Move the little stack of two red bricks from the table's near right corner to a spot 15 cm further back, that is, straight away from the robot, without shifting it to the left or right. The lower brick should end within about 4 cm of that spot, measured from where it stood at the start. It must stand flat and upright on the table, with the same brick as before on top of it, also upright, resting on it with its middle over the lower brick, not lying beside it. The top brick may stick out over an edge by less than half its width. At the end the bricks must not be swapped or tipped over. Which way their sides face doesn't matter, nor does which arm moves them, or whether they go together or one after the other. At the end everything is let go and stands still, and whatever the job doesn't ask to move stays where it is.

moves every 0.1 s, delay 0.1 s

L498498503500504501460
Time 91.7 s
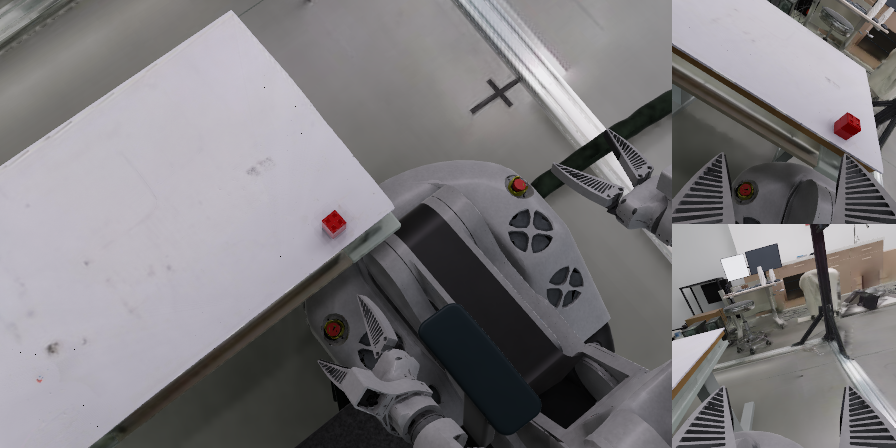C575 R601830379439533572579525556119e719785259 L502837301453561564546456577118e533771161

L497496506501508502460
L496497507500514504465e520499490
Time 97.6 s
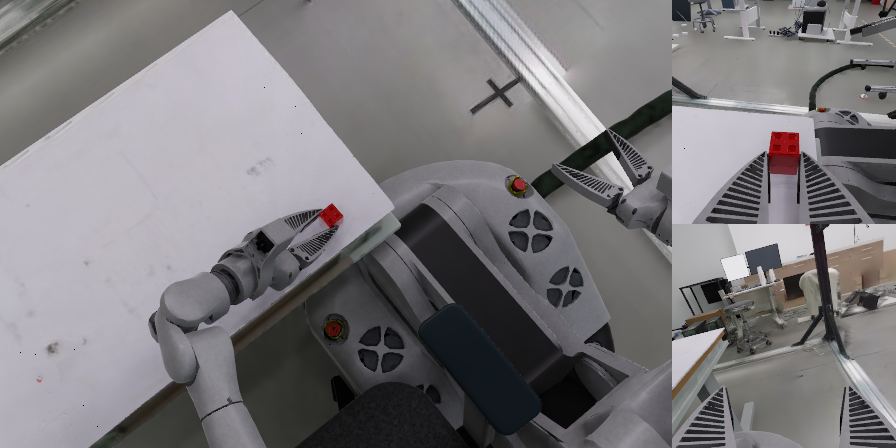C575 R601830379439533572579525556119e719785259 L495836346560557556569498428031e487765229

L501497502
L501498501
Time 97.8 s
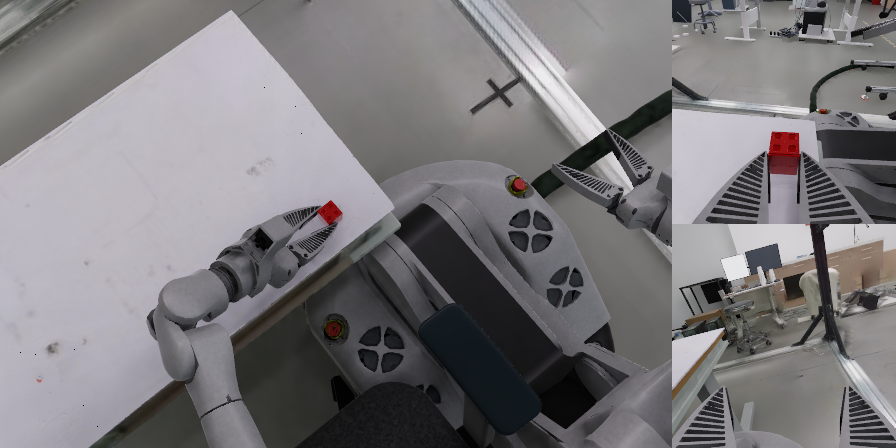C575 R601830379439533572579525556119e719785259 L495835346560557556569498428031e486765229

L500498501
L500498501
L501498501
L501498501
hold
L493497510501497500490
L486495519501494500490
L477495531500490500490
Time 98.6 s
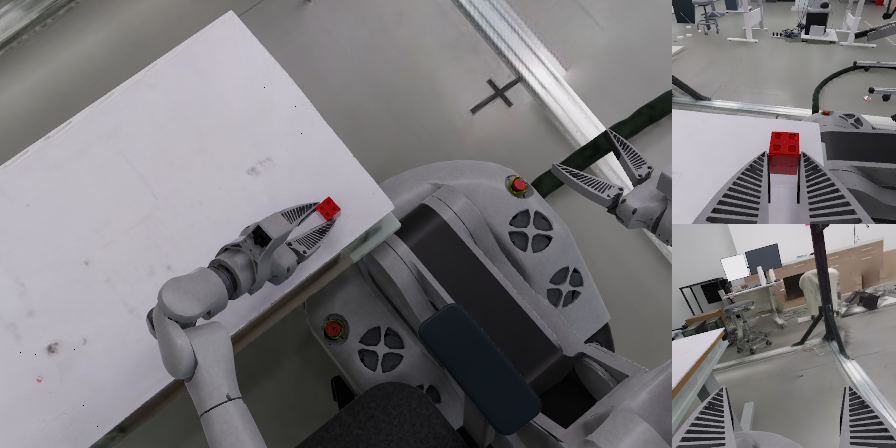C575 R601830379439533572579525556119e719785259 L494835349559556558571498430031e486765230

L471496539500488500490
L469502541500487500490
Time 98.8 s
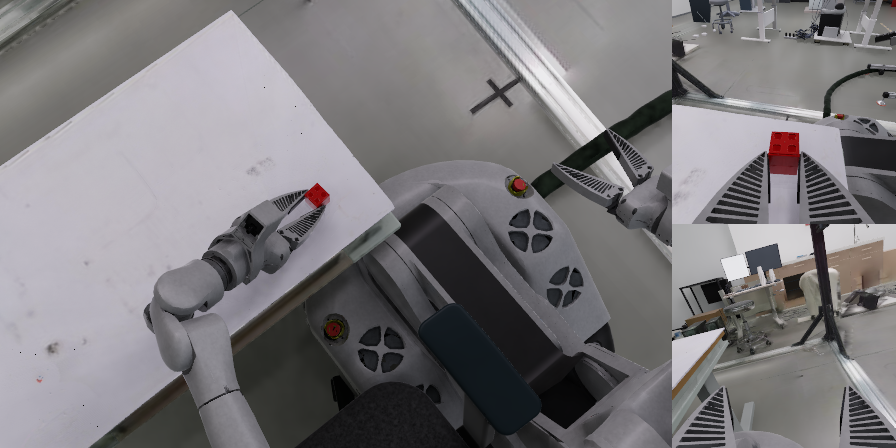C575 R601830379439533572579525556119e719785259 L489834355554556563576498435031e486765233

L469507541500487500490
L475516534500488500490
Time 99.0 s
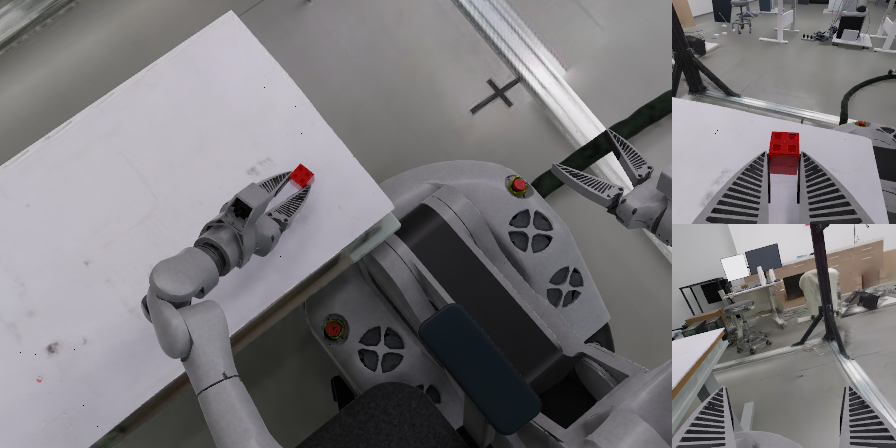C575 R601830379439533572579525556119e719785259 L482834364548556568582498443031e486766238

L480522528500489501490
L489523515499493500490
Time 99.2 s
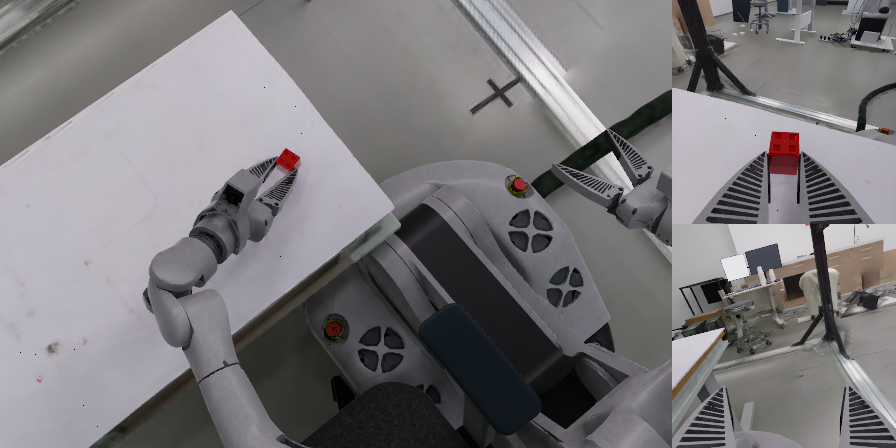C575 R601830379439533572579525556119e719785259 L477837371542556572587499450031e486767241

L497520506499495499490
L499514501
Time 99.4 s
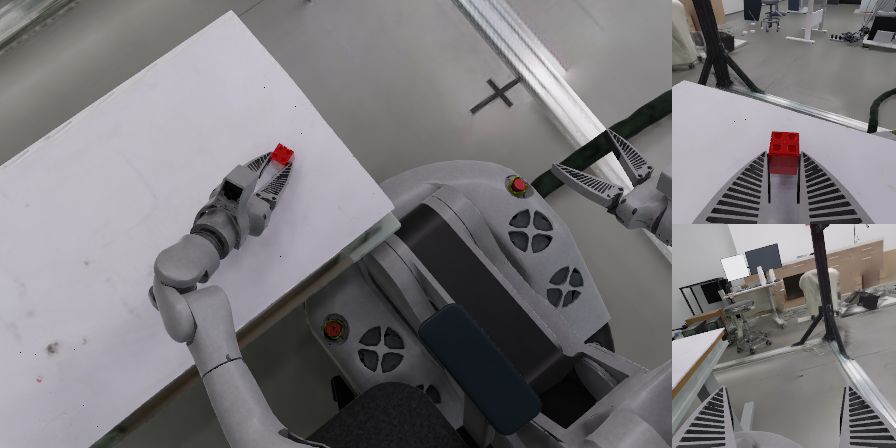C575 R601830379439533572579525556119e719785259 L475841374538556574589499455031e486769243

L501510498
L500505499
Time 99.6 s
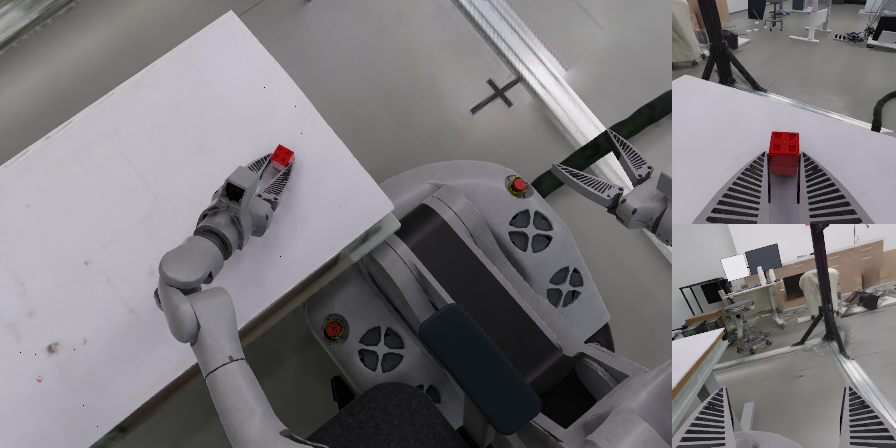C575 R601830379439533572579525556119e719785259 L475843374538556574590498456031e486770243

L500503499
L500502500
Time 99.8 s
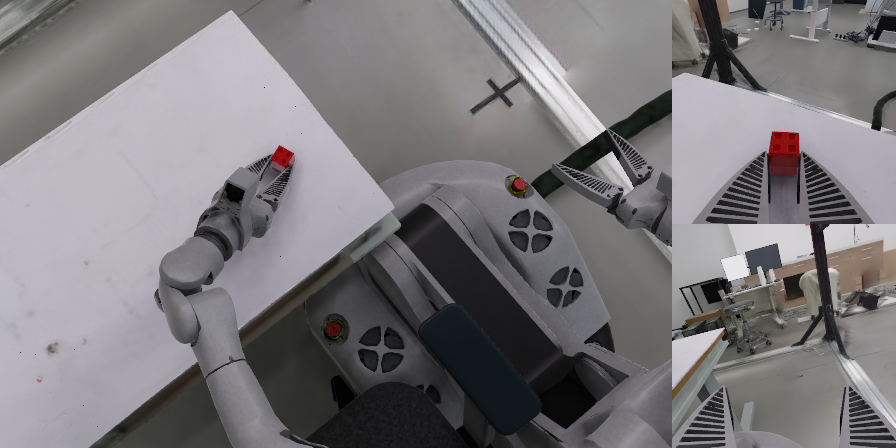C575 R601830379439533572579525556119e719785259 L475844374537556574590498456031e486770243

L500502499
hold
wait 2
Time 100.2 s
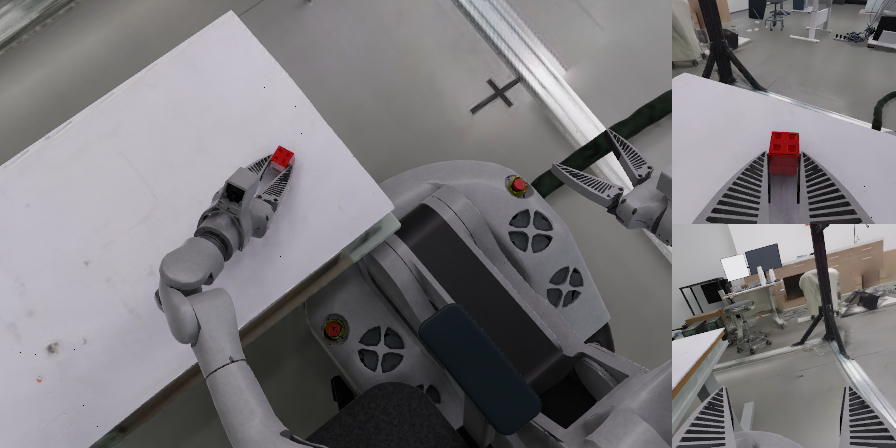C575 R601830379439533572579525556119e719785259 L475844374537556574590498456031e486770243

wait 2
L500501500500500500524
L500501500500500500524
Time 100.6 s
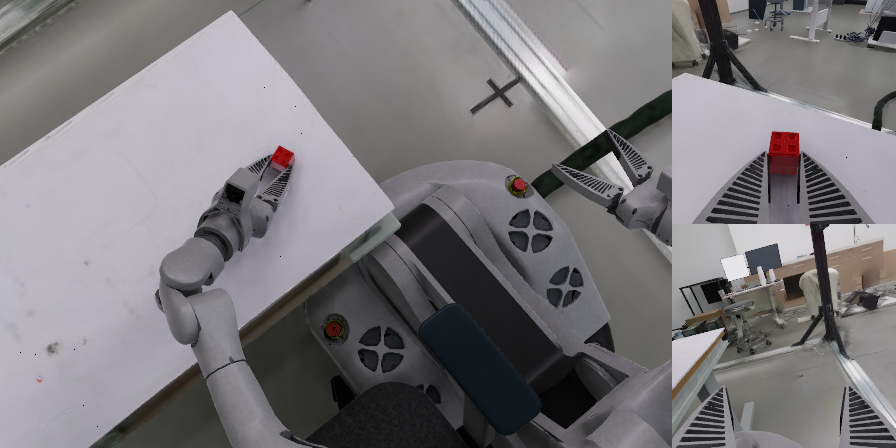C575 R601830379439533572579525556119e719785259 L475844374537556574590498456031e486770243

L500501500500500500522
L499500500500500501505
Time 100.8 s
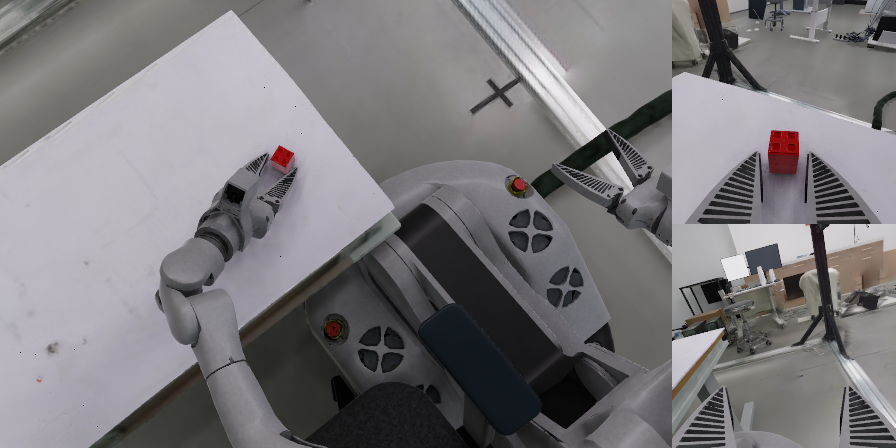C575 R601830379439533572579525556119e719785259 L475844374538556574590498456050e486770243

hold
hold
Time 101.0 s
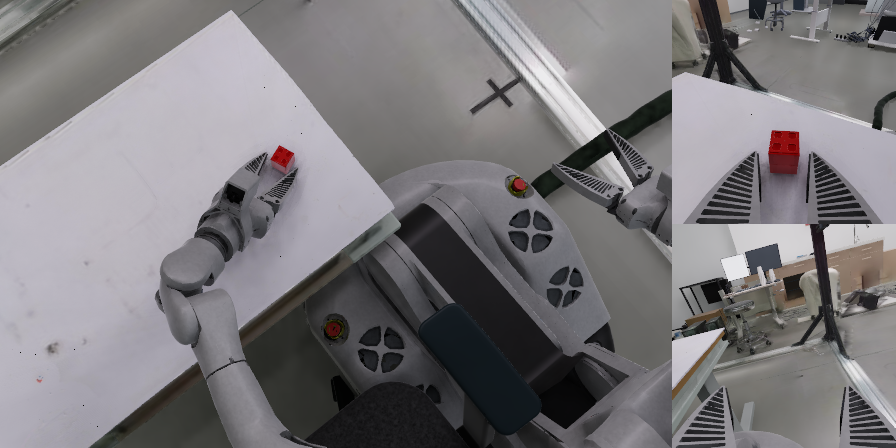C575 R601830379439533572579525556119e719785259 L475844374537556574590498456052e486770243

hold
L496492494500501500513
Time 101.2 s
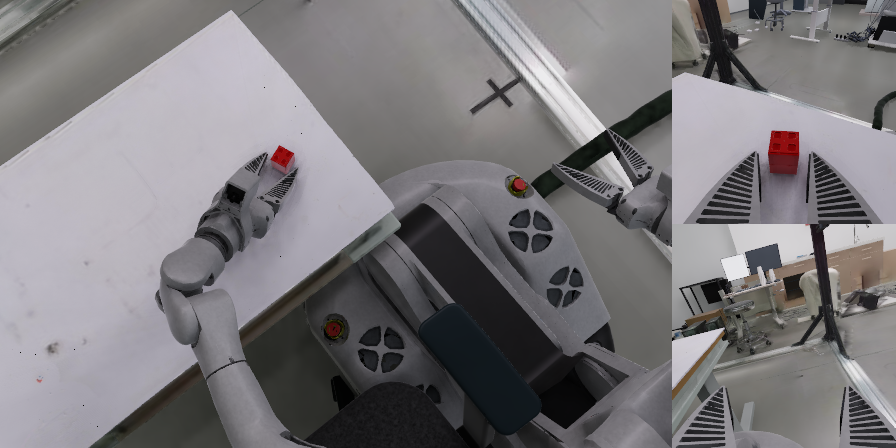C575 R601830379439533572579525556119e719785259 L475844374537556574590498456052e486770242

L493483487500500500513
L488466481500500500507
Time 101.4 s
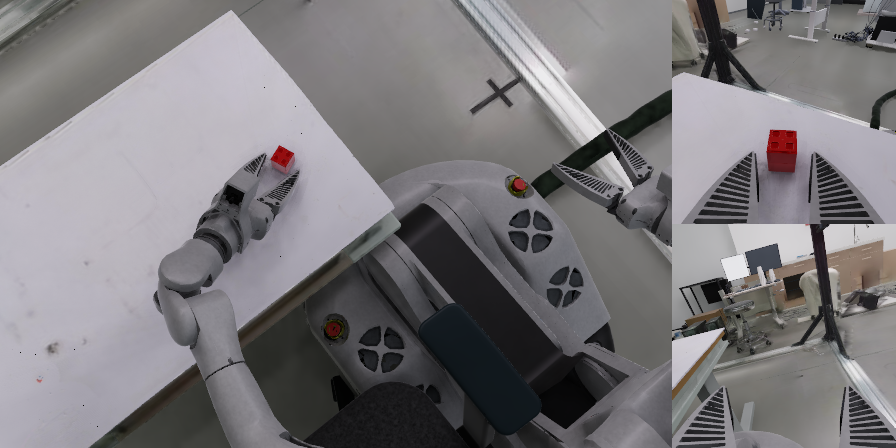C575 R601830379439533572579525556119e719785259 L475843372538556574590498456060e486769241

L487454477
L487455481
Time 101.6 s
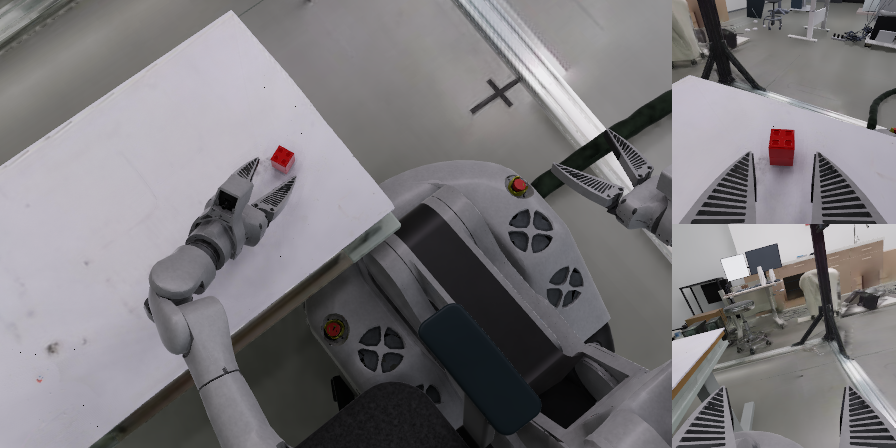C575 R601830379439533572579525556119e719785259 L473836367538557573589498455063e486766238

L491462485
L496477493
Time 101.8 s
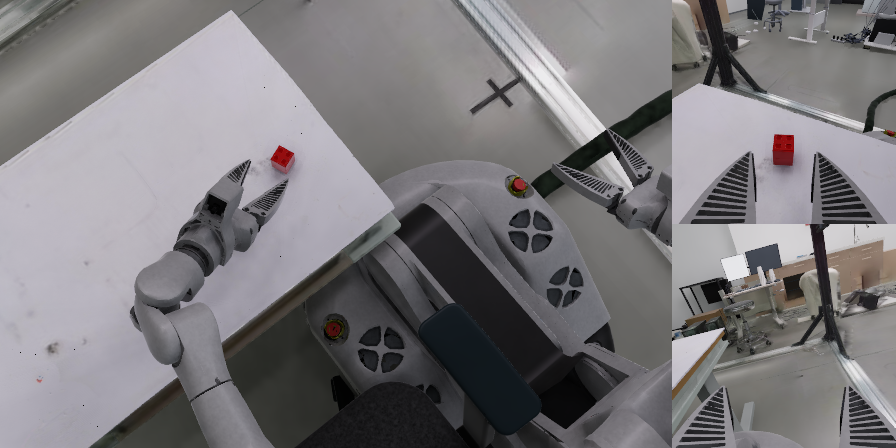C575 R601830379439533572579525556119e719785259 L470829364538557573589498455063e486763235

L498489499
L501496501
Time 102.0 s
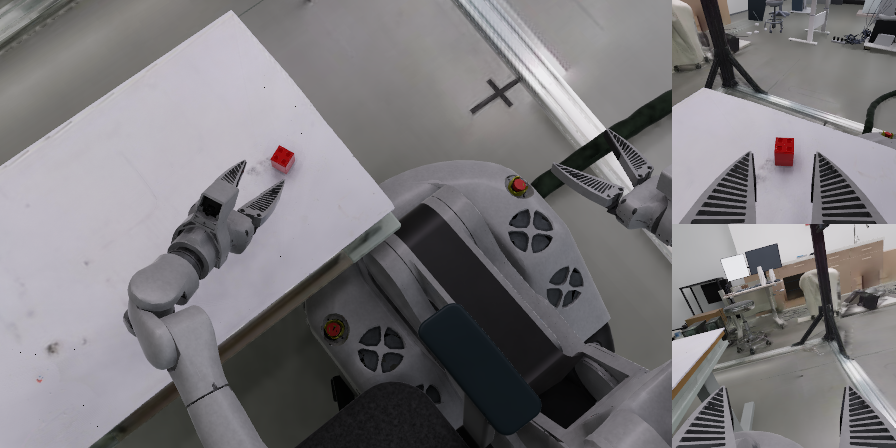C575 R601830379439533572579525556119e719785259 L469825363538557573590498455063e486761233

L501497500
L501497501
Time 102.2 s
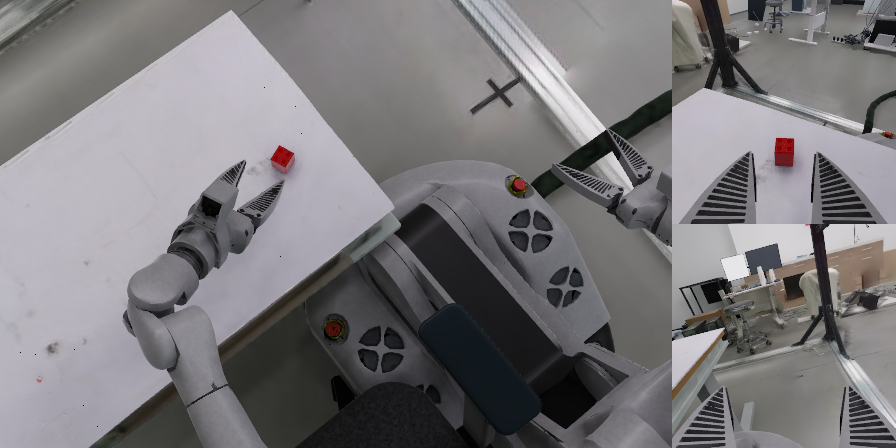C575 R601830379439533572579525556119e719785259 L469825362538557573590498455063e486761233

L501497501
L501498500
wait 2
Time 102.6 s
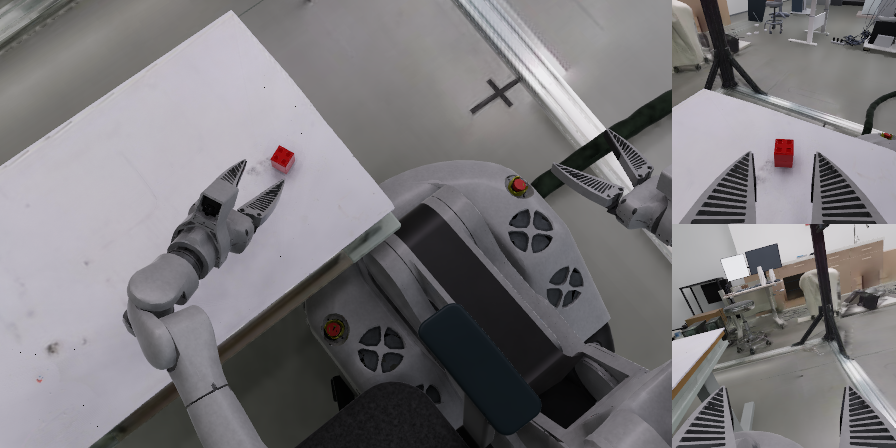C575 R601830379439533572579525556119e719785259 L469825363538556574590498455063e486761233

hold
hold
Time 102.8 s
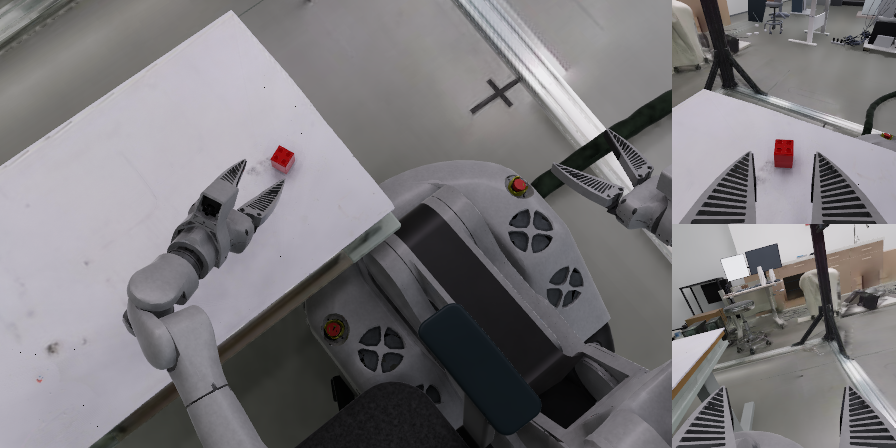C575 R601830379439533572579525556119e719785259 L469824363538556574590498455063e486761233

hold
hold
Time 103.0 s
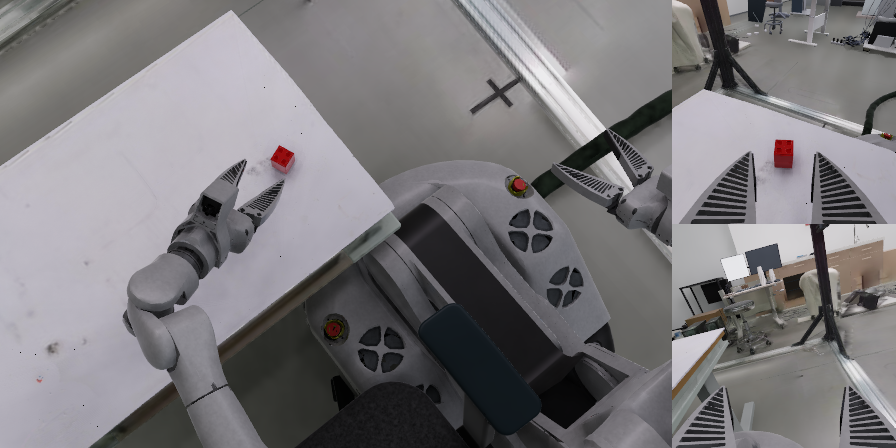C575 R601830379439533572579525556119e719785259 L469824363538556574589498455063e486761233

hold
hold
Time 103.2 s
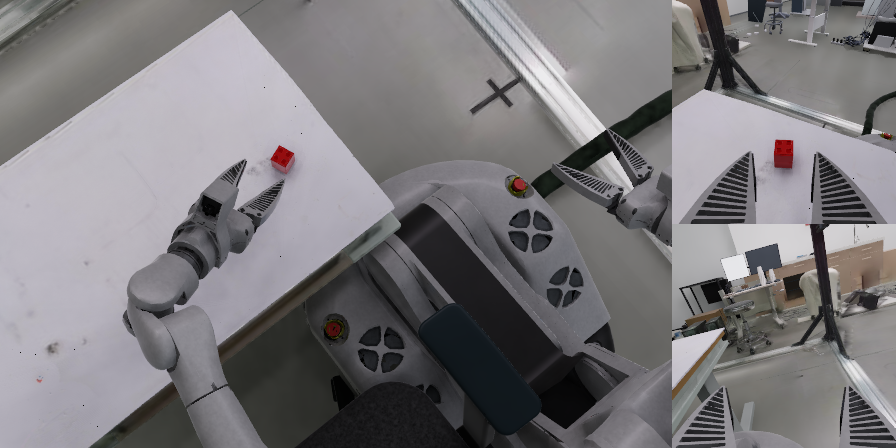C575 R601830379439533572579525556119e719785259 L469824363538556574589498455063e486761233

hold
hold
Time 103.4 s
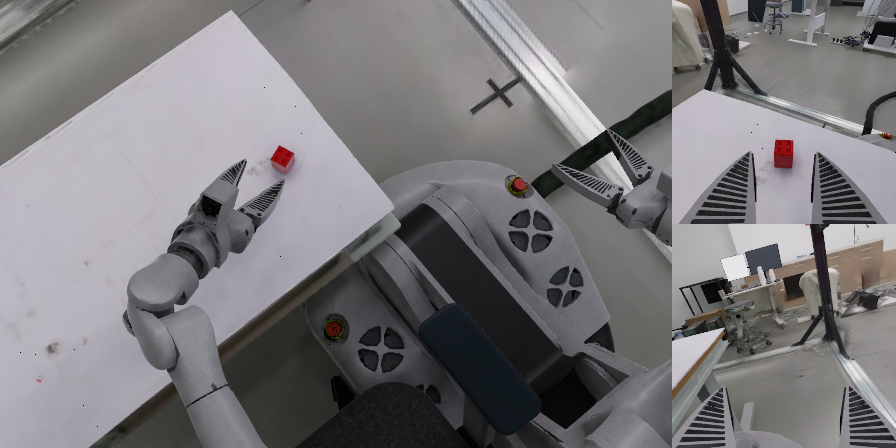C575 R601830379439533572579525556119e719785259 L469824363538556574589498455063e486761233

hold
hold
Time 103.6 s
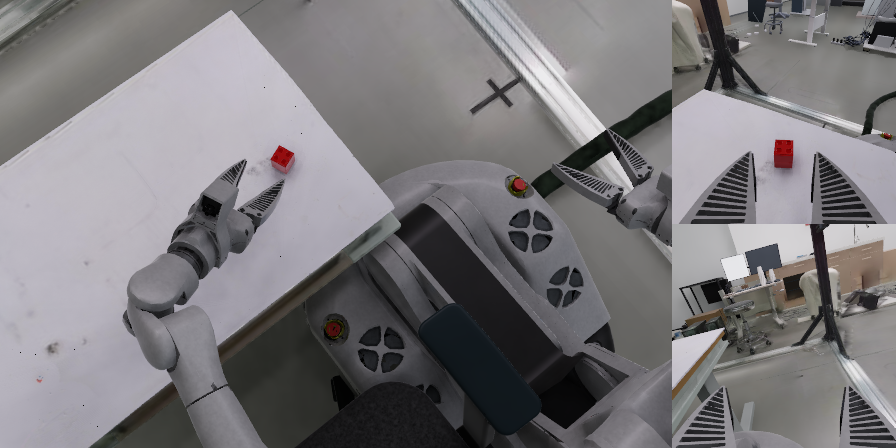C575 R601830379439533572579525556119e719785259 L469824363538556574589498455063e486761233

hold
hold
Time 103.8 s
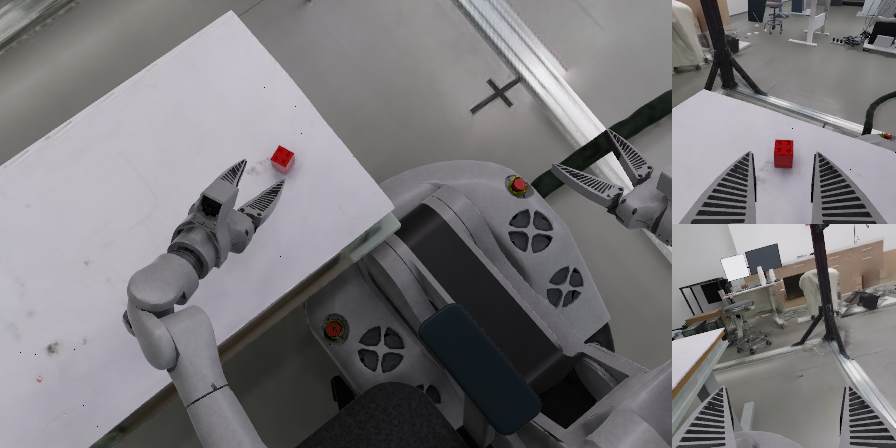C575 R601830379439533572579525556119e719785259 L469824363538556574589498455063e486761233

done
